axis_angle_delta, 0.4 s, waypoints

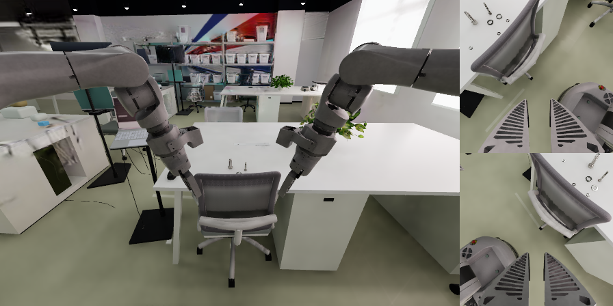R 537 -152 239, 18 23 -96, 78 -62 0, 28. L 539 149 239, 18 -23 -95, -79 -62 0, 42. Base. Camera 43 25 630, 89 0 -45, 0 -100 0

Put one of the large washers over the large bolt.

right position: 0.0 0.0 0.0; rotation: 0.68 -0.49 0.54 0.1; gripper: 2.9
left position: 0.0 0.0 0.0; rotation: 0.92 0.31 0.22 0.2; gripper: 4.3
base: 2.0 0.0 0.0
